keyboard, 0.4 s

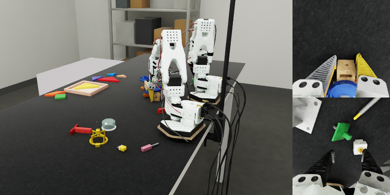R 208 285 1032, -1 100 -1, 97 2 24, 37. L 33 324 878, -1 100 -3, -98 -1 -19, 25. Camera 340, 0 35 94, 100 0 0

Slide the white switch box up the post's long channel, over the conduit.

R> d28 f11 s12 L> x7
